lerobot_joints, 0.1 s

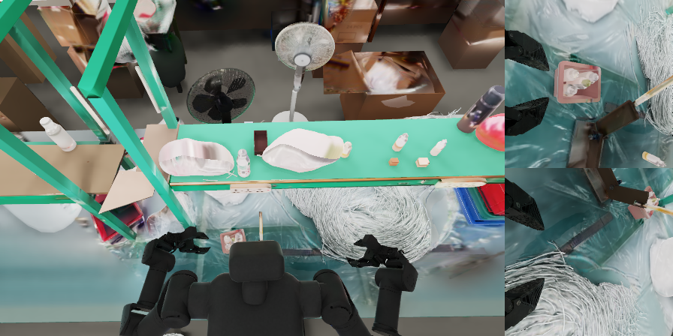R joints 34 -28 -40 -110 9 12 82, 256 -447 232, 35 46 -82, 80 -59 1, 75. L joints 19 37 5 -109 -11 12 -70, 324 243 170, 18 -63 -76, -97 -26 -2, 44. Camera -106 -13 1591, 53 2 -85, -1 -100 -2
{"right_j1.pos": 33.5, "right_j2.pos": -28.5, "right_j3.pos": -40.4, "right_j4.pos": -110.3, "right_j5.pos": 9.4, "right_j6.pos": 12.5, "right_j7.pos": 81.9, "right_grip.pos": 79, "left_j1.pos": 18.7, "left_j2.pos": 36.9, "left_j3.pos": 5.1, "left_j4.pos": -108.8, "left_j5.pos": -10.8, "left_j6.pos": 12.4, "left_j7.pos": -70.3, "left_grip.pos": 47}

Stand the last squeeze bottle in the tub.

{"right_j1.pos": 42.9, "right_j2.pos": -31.7, "right_j3.pos": -41.5, "right_j4.pos": -114.5, "right_j5.pos": 13.7, "right_j6.pos": 0.9, "right_j7.pos": 85.9, "right_grip.pos": 65, "left_j1.pos": 29.9, "left_j2.pos": 39.3, "left_j3.pos": 16.5, "left_j4.pos": -106.3, "left_j5.pos": -6.3, "left_j6.pos": 2.1, "left_j7.pos": -71.8, "left_grip.pos": 53}
